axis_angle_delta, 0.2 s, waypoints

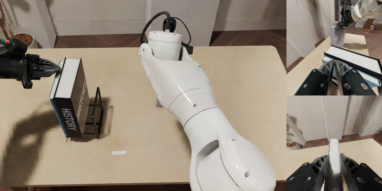R 765 -89 229, 80 -8 -60, -10 -99 -1, 30. L 611 232 249, 42 -76 -50, -88 -47 -2, 0. Camera 90 -61 831, 61 5 -79, 8 -100 0

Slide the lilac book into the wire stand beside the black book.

right position: -0.1 0.3 1.1; rotation: 0.13 0.92 0.36 0.2; gripper: 0.0
left position: -0.1 0.1 -0.6; rotation: 0.51 0.78 0.36 0.8
